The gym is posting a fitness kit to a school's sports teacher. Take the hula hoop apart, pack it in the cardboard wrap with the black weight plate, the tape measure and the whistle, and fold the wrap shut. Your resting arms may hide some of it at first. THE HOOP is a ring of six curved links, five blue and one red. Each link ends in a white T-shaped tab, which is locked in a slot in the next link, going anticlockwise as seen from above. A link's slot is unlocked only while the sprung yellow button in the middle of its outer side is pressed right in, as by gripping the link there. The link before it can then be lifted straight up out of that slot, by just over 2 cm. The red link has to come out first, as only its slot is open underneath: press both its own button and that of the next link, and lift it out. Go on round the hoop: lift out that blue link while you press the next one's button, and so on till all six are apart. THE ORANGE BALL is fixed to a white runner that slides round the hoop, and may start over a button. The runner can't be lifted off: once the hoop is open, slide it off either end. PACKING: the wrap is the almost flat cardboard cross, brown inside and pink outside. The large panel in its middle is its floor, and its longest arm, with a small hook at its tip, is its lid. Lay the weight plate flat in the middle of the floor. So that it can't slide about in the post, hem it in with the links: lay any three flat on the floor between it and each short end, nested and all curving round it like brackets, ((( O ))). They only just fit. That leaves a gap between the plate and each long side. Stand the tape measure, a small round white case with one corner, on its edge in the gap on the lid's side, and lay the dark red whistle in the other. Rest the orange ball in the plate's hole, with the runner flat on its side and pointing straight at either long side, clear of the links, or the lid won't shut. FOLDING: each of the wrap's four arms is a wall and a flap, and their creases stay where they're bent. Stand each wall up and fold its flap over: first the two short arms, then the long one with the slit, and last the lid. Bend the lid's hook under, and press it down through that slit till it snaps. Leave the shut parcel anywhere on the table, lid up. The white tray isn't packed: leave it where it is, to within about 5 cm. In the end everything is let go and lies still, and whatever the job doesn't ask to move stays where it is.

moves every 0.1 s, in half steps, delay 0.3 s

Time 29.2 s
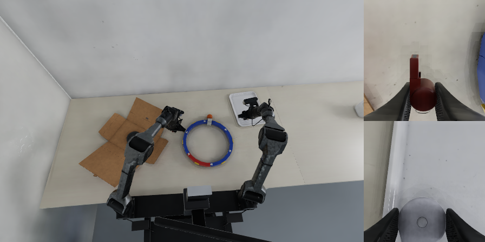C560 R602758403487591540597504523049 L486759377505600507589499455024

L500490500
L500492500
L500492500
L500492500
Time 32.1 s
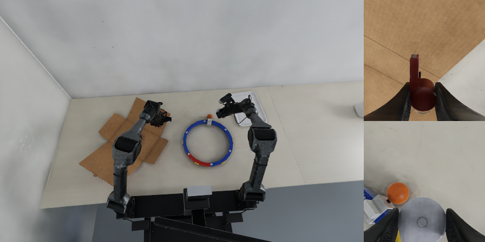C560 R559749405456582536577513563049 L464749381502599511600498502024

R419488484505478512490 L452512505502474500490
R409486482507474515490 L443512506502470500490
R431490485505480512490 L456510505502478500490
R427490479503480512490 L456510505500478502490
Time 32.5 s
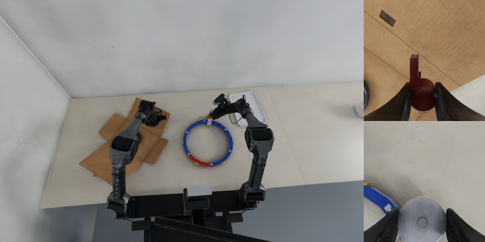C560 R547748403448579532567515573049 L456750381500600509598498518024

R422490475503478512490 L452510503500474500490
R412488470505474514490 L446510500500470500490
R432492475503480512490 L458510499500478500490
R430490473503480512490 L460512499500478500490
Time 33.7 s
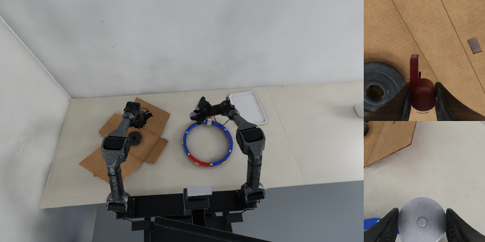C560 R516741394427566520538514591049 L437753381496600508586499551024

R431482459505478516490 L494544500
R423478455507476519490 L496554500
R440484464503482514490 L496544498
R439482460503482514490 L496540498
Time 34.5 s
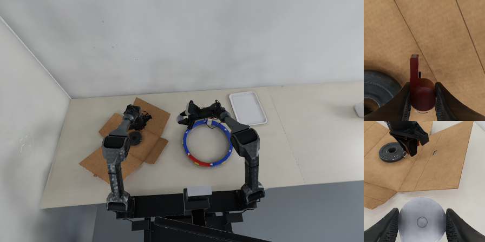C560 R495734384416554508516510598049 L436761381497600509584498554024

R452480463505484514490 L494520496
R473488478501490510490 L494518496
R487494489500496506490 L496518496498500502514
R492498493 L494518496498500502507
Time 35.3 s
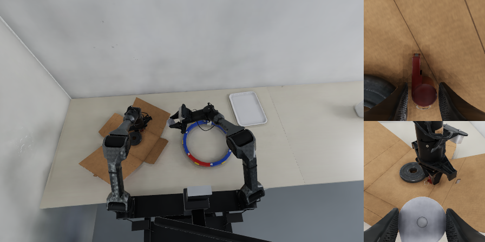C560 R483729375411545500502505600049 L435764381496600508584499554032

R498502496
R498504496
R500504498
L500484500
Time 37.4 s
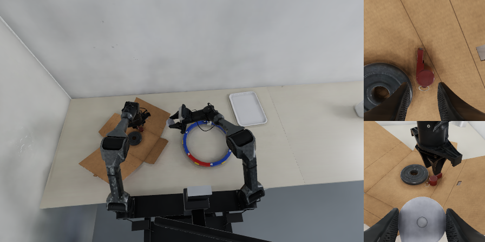C560 R482728375410544499502505600049 L434753381495600508583500555031

L504482500
L504486502
L502490502
L502496500
hold
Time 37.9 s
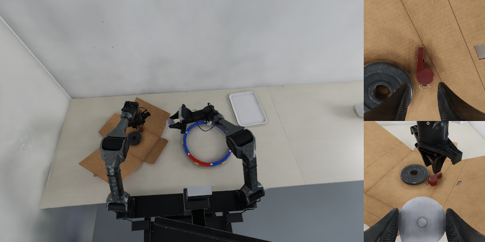C560 R482728375410544499502505600049 L434751381495600508584499555031

hold
hold
hold
L519492493501506488500
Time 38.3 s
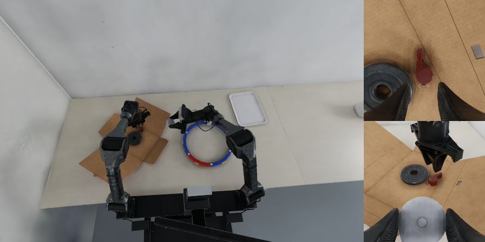C560 R482728375410544499502505600049 L434750381495600509584499555031

L537480487502512476500
L556474480502518466500
L566474472503522460500
L570474471505524458505
L572474471505524458505
L570464479511522459505
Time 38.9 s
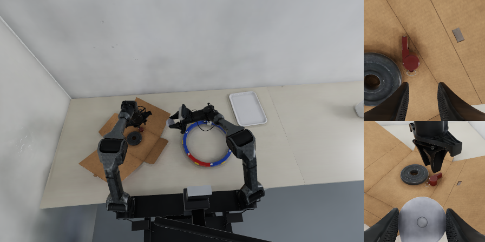C560 R482728375410544499502505600049 L441746379509599510587487548031

L567456485517520459500
L559442492523518459500
L550432499527516462500
L546426503531514464500
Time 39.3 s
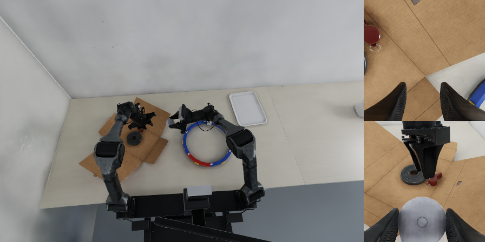C560 R482728375410544499502505600049 L451742375531595510587468537036

L544426503531512464500
L546444497526510466506
L542462495520508469506
L537478492516508475500
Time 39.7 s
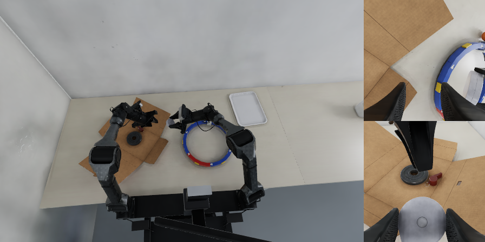C560 R482728375410544499502505600049 L461730374552583518580445522037

L526488496511504483500
L520498495507502486500
L518504497505502490500
L518506495503502490500
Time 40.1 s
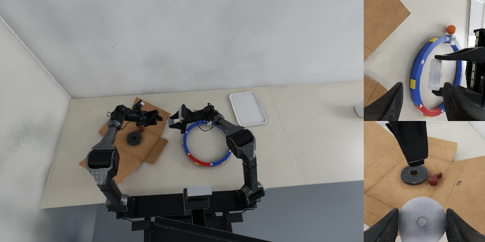C560 R482728375410544499502505600049 L469722373569569523569428508043

L516506495503502490500
L516508495501500492500
L516510495501500492500
L516510495501500492500
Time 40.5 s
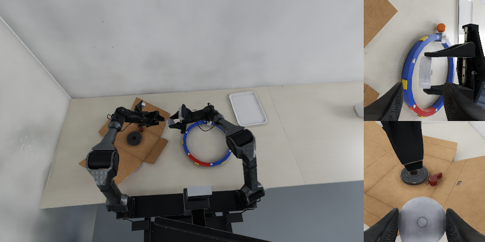C560 R482728375410544499502505600049 L472721372573564524565424505043

L512510495
L508508497
L506508498
L504508498
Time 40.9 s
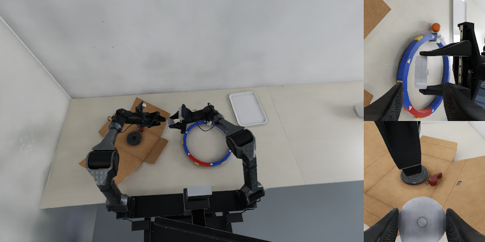C560 R482728375410544499502505600049 L474721372576560525562421503043

L504508498
L506508498
L504508500
L502506500
L500504500
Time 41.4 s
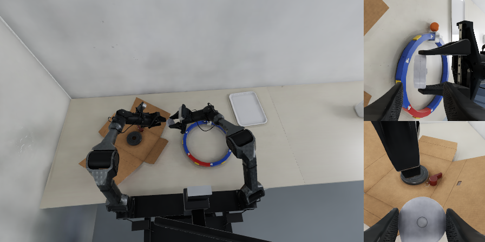C560 R482728375410544499502505600050 L475721371576560525561421503043

L500504500
hold
hold
L512514505
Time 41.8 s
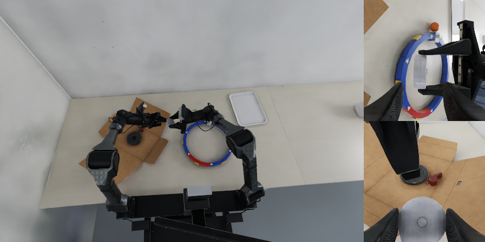C560 R482728375410544499502505600050 L475722371576559525561421503043

L524524508
L533532510
L535532510
L533532512
L533532512
L521520509
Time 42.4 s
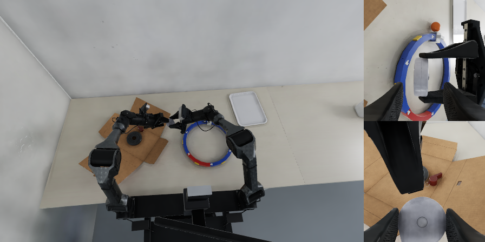C560 R482728375410544499502505600050 L479725372576560525561421503043

L510508507
L502500504500500500460
L500498504500500500460
L500498504500500500473
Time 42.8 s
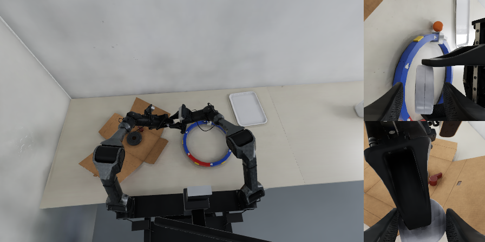C560 R482728375410544499502505600050 L484730373576560524561421504043

L498498504502500500484
L498498504500500500485
L498498504500500500485
hold
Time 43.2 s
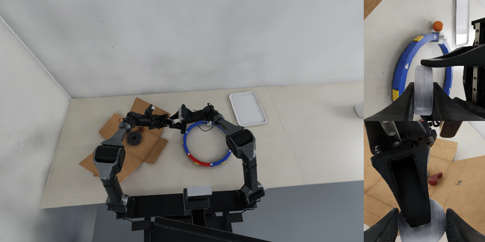C560 R482728375410544499502506600050 L484730373576560524561421504017

hold
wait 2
R498498500500500500531
R498500500500500500531
R500500500500500500521
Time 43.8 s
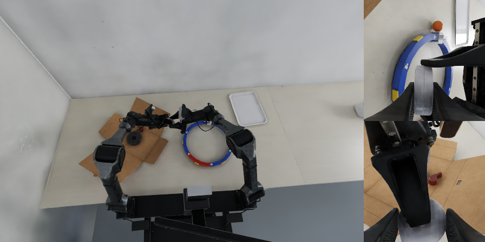C560 R482728375410544499502506600050 L484730374577560524561421504017

hold
hold
hold
hold
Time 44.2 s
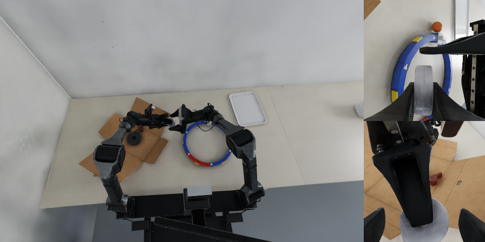C560 R482728375410544499502506600079 L484730374577560524561421504016

R514492501
R526488502
R532484500
R532486502
R530488502
R526490500
R524490498
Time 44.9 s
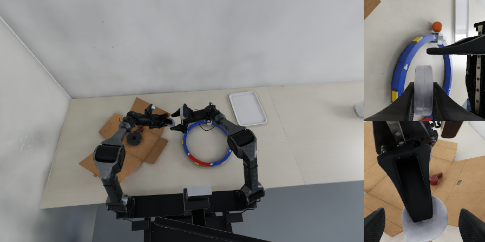C560 R484727375410543499501506600079 L484730374577560524561421504016

R524490498
R524490500
R522490500
R518492499
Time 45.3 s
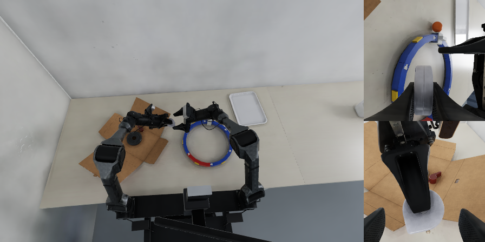C560 R488725375410543499501506600079 L484730374577560524561421504016

R512496499
R508498499
R508498499
R508498499
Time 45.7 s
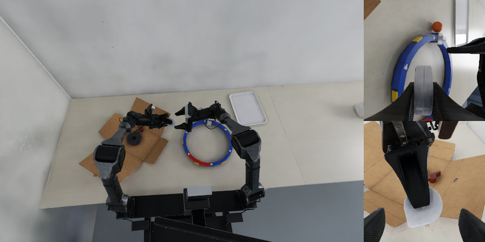C560 R490724375410543499501506600079 L484730374577560524561421504016

R508498499
R506498498
hold
hold
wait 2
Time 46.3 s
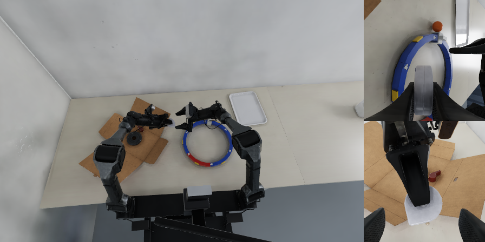C560 R491724375410543499501505600079 L484730374577560524561421504016

R510508495486506495500 L480514493491494507490
R523516490475512490500 L459526485481490515490
R531522486465518488500 L437536480471482520490
R535524484461522485500 L425538477466478522490
R525516492473516490500 L447524482477484516490
R524516494475518490494 L445524480477482516490
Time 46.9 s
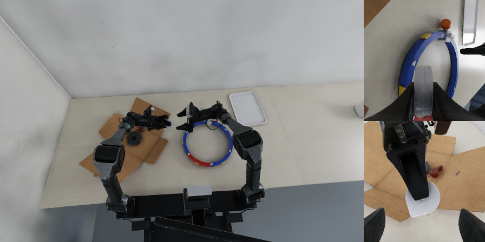C560 R493725373411546498505514599079 L481733372573565522565424509016

R529520492473520488494 L440524476475480518490
R524518494477516488500 L451518481479482515490
R526520494475518488500 L443520480479480517490
R530520494473520486500 L436522476477478520490
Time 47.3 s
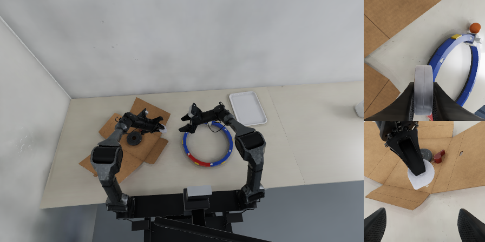C560 R498728370414551497515531594075 L471739369563575519571434526016

R524516496479518489500 L447516480481482515490
R526518494477520488494 L441516478481480517490
R531522492475522486494 L434518473479476521490
R524518496481518489500 L447512476483480517490
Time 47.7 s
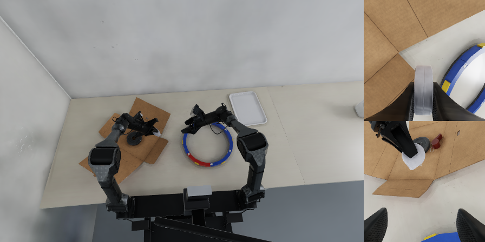C560 R502730368417555496526545585074 L461743365553584515573446541016

R528518494477522486500 L442514476483478519490
R533520492475524486500 L432514473481474521490
R526516496481520489500 L445510478485478517490
R528518494479522487494 L438510476485476519490
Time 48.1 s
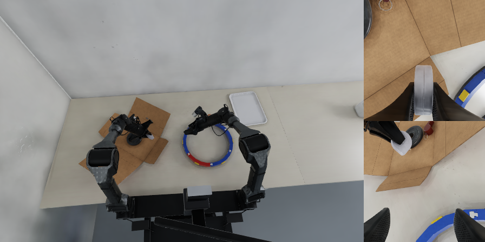C560 R506732365420560496537555575068 L452746362542590512573458554016

R531520490477524486494 L430510473485472521490
R526518494481520489500 L443506478487476517490
R528518494479522487500 L438504476487474519490
R533520490477526484500 L430504473486472523490
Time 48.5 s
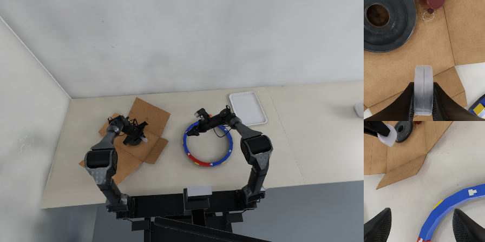C560 R511734362424564495548562562064 L442748359531595509570471565016

R526516494483522489500 L444502476489476519490
R529518492481524487495 L436502476489474521490
R533520490479526485495 L428502473490470523490
R526516494483520487500 L444500476491474519490
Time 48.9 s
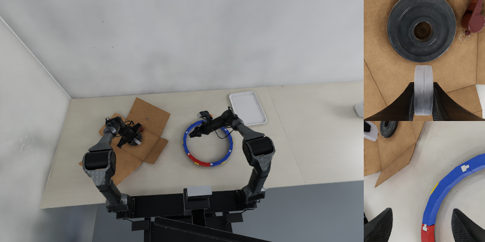C560 R515737359428569495559566547063 L432749355518598506563483576016

R531518492481524487500 L447510478493478518490
R535518488479528485500 L451520481495480518490
R541520481473534482494 L465538486497484512490
R543522481471536480494 L478552495499490508490
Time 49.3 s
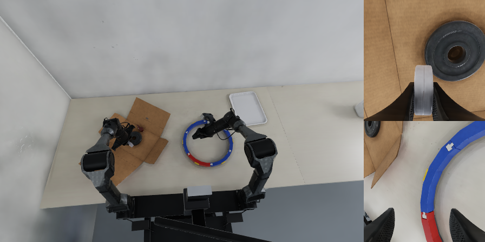C560 R519739357431572494567567532059 L423750352507600503555493583016

R543524481473536480495 L490552501
R543522481473536480500 L494548502
R544522479475536480500 L496530502
R544522479475538480500 L496516502
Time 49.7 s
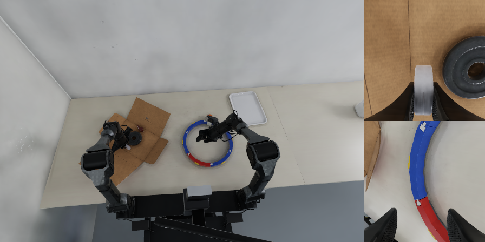C560 R526741352437578492577563507053 L418755349501600501549499587017

R544522479475538480500 L496508502
R546520479475540478500 L496506500
R546520477477540478500 L496506500498498500515
R544520477477540478500 L496504500498498500515
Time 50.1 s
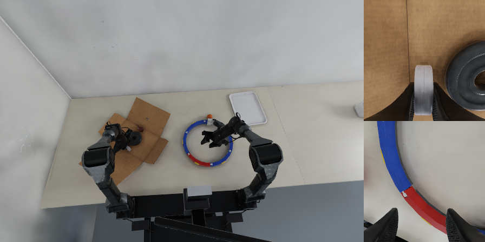C560 R532744347443582491582555484051 L418760349500600501549499587016

R544520477479540479500 L498504500500498500511
R544520477479540479500 L498500502
R544518475481540479500 L498482502
R544518475482540477500 L498462500
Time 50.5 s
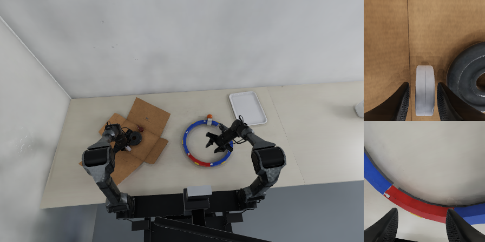C560 R540746341452587489581539456051 L418760349501600501549499587030

R544518475482540477500 L500444500
R542518477483538479500 L500436502
R531514486489528483500 L500450502
R525512492493522487500 L500456502
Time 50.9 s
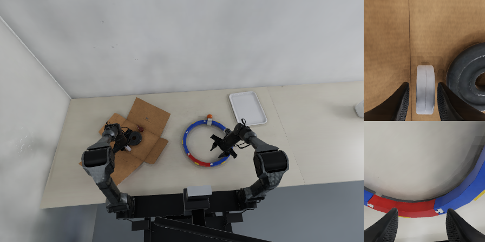C560 R545748336458590487574525437051 L418759349500600501548499588030

R521510493495518488500 L500458500
R520510495497518490500 L500460502
R518510495497516490500 L500464502
R516508497499514492500 L500466500
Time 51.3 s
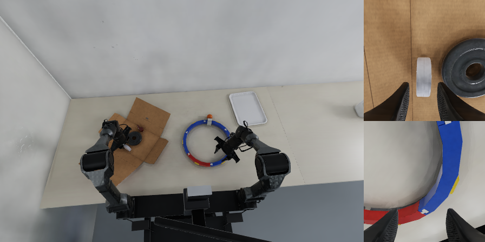C560 R551750332465592485563511423051 L418752350500600501548499588030

R512508501500508494500 L500472500
R512508501498510494500 L500480502
R514508499499512492500 L500484502
R516508495497514490500 L500486502
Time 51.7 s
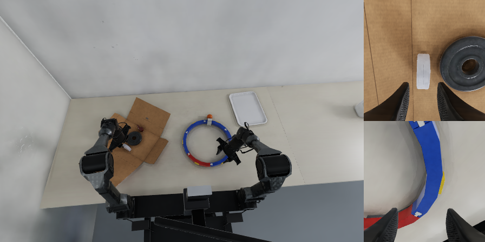C560 R553751330468593484557506418051 L418748350501600501548499588030

R512508499499510492500 L500486502
R508508503502504496500 L500486502
R504506506 L500488502
R504506506 L500494500
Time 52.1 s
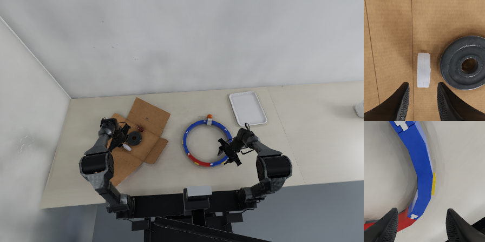C560 R555751328470594483552502414051 L418747350501600501548499588030

R503504508
R503504508
R502504506
R502504504
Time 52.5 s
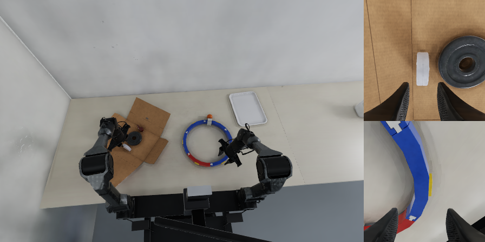C560 R555751328470594484550501414051 L418746350500600502548498588030

hold
hold
hold
hold
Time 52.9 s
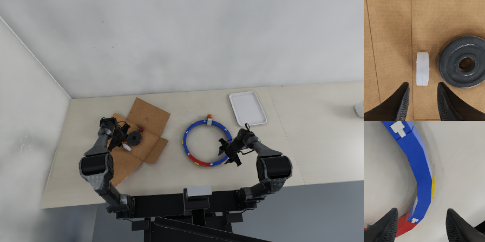C560 R556752329471594485550502413051 L418746350500600502548498588030

R502510498 L527500512500506500500
R502520498 L555502524500512500500
R504522498 L564502530500512500500
R502528500 L576508529498514500505
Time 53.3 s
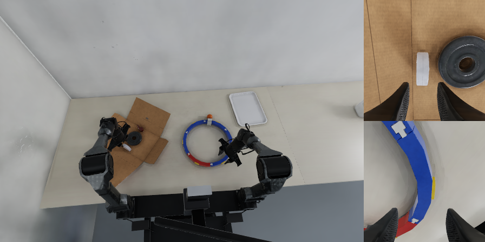C560 R556752329471595486551503414051 L418746350500600502548498588030

R500532500 L580512526496514500505
R498536502 L587512524496516500500
R496526502 L567512517498512500500
R496526502 L567512513498512500500
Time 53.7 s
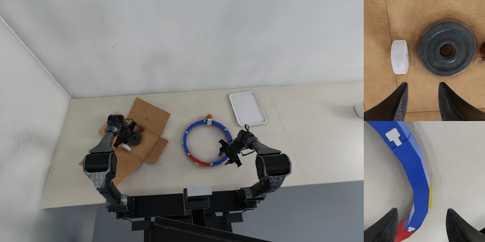C560 R557755329472595485552502414051 L427745355500600503554497584034

R496528500 L575512511498514500500
R496534500 L587514512498516500500
R496526500 L570512507496512502500
R496516502 L570512503496512502506
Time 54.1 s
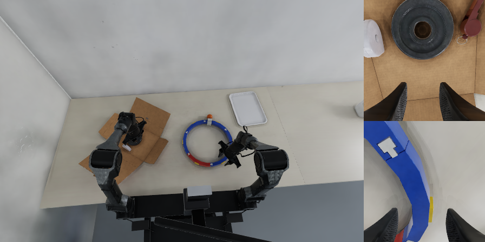C560 R557760329472595485552502415051 L439746358501600503560497580035

R494506502 L576512499498512502506
R494504500 L588514498498514500500
R496502500 L570512499498512500500
R496502500498502500460 L569512495498512500500
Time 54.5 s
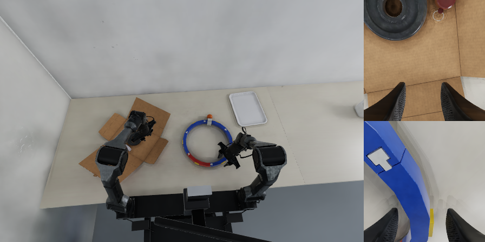C560 R557764329472595485552502415051 L451746359501600502566498575039

R496502498498500500460 L577512489498512500500
R496500500498500500464 L589514486498514500500
R498500500498500500483 L571512489498512500500
R498500500498500500483 L569512485498512502506
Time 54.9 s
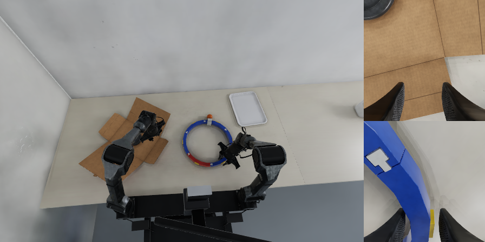C560 R557764329472595485551502414027 L462747359501600503571497571040

R498500500498500500483 L576514479498512502506
L586514474496514502500
L568514479496510500500
L566514474498510500500
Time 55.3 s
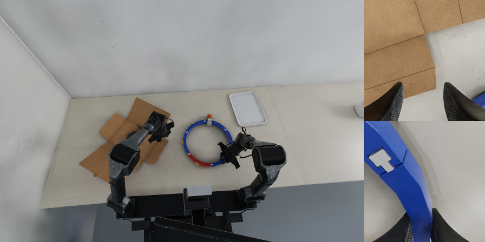C560 R557764329472595485551502414018 L474748358501600503575497566044

L572516469498510500500
L585518464498512502500
L564516470498510502500
R494496498500504500490 L560516468498510502505
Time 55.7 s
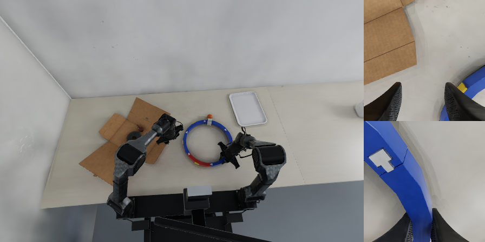C560 R557764329472595485550501414018 L484749355501600503579497561046

R486490497500506500490 L565516462498512502505
R462490497500522502490 L548514471498508502500
R442490498500536502490 L529512480498506502500
R426492501502548502490 L511510491
